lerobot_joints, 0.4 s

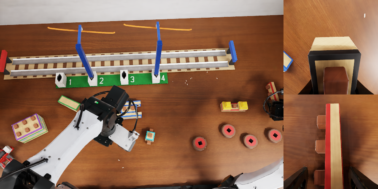R joints -52 113 56 -3 -35 -45, 329 -518 16, 70 3 -71, 4 -100 -1, 48. L joints -31 87 58 -62 -1 89, 211 126 88, -2 1 -100, -86 50 2, 32. Camera 29 22 899, 37 -1 -93, -4 -100 0
{"right_j1.pos": -52.4, "right_j2.pos": 112.9, "right_j3.pos": 55.5, "right_j4.pos": -3.3, "right_j5.pos": -35.1, "right_j6.pos": -45.4, "right_grip.pos": 51, "left_j1.pos": -30.5, "left_j2.pos": 86.9, "left_j3.pos": 57.7, "left_j4.pos": -62.1, "left_j5.pos": -0.7, "left_j6.pos": 89.0, "left_grip.pos": 34}

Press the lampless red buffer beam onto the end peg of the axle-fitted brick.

{"right_j1.pos": -52.4, "right_j2.pos": 112.9, "right_j3.pos": 55.6, "right_j4.pos": -3.4, "right_j5.pos": -35.1, "right_j6.pos": -45.4, "right_grip.pos": 0, "left_j1.pos": -30.5, "left_j2.pos": 86.9, "left_j3.pos": 57.7, "left_j4.pos": -62.1, "left_j5.pos": -0.7, "left_j6.pos": 89.0, "left_grip.pos": 0}
